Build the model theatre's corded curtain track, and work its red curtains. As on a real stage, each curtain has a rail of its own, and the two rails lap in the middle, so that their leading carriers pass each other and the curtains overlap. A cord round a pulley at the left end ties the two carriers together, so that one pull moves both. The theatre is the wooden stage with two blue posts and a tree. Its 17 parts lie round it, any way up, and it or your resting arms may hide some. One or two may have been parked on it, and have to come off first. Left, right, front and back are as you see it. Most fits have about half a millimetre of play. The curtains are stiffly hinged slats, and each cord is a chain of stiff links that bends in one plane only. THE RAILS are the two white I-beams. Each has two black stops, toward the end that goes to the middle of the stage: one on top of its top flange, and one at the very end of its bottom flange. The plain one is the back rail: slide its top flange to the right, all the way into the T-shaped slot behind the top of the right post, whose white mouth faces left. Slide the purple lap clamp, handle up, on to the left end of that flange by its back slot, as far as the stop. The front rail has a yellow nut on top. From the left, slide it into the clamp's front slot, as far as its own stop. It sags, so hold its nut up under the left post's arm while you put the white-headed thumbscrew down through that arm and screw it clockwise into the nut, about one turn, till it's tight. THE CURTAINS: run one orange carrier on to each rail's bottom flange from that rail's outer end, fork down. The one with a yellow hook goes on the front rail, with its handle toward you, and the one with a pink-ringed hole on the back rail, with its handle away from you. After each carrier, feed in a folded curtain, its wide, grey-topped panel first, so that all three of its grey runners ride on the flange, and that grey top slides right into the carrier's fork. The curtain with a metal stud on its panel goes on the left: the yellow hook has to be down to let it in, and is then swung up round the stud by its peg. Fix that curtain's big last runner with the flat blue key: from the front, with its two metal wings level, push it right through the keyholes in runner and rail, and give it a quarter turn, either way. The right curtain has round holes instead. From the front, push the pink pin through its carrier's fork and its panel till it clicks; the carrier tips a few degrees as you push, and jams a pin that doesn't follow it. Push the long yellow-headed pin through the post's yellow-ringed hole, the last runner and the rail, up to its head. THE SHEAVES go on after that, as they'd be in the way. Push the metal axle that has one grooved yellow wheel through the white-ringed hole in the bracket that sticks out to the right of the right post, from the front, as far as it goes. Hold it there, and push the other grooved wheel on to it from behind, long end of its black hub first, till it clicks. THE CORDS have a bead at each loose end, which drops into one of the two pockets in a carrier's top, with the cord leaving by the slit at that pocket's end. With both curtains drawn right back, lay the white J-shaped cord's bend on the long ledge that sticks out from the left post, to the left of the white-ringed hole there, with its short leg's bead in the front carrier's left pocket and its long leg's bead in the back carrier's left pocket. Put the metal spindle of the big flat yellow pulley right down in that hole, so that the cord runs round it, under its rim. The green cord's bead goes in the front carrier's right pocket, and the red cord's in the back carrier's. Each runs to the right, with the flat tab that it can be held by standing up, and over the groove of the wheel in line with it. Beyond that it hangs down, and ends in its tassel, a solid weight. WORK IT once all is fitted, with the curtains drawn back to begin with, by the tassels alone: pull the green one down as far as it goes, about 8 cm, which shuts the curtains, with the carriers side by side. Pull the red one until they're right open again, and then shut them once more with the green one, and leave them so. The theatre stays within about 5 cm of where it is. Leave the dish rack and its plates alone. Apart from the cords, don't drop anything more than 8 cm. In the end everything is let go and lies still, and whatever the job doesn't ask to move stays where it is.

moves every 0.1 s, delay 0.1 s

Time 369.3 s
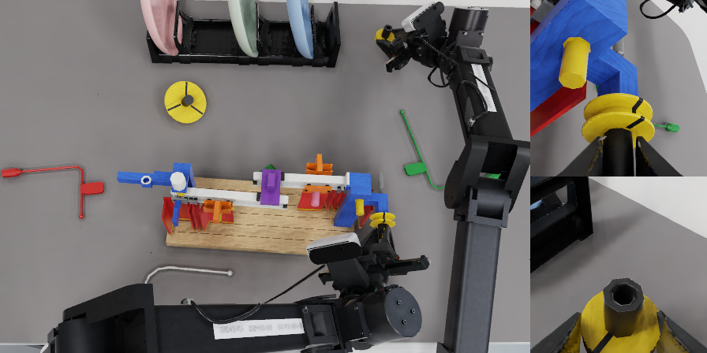C565 R574698426443551565575500566038 L553676308541535584572431494015

R498494495505495496490
R497487489510491492490
R496480487514488490490
R495476487516487489490
R494479484515487489490
